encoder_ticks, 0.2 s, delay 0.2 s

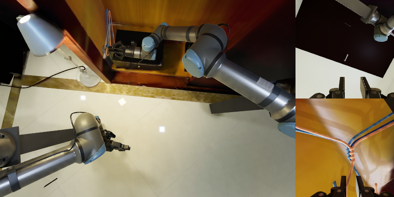R joints -231 13 29 -42 58 -54, 540 162 362, 32 95 -4, -56 16 -81, 18. L joints -168 -219 -61 120 65 -125, -144 149 349, -21 -93 31, 50 17 85, 26. Camera 8 3 1303, 15 -4 -99, -18 -98 1
-575,2200,2379,1572,2706,1429,18,136,-449,1353,3418,2786,626,26

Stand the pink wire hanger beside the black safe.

-579,2187,2410,1550,2703,1433,17,136,-449,1353,3418,2786,626,26
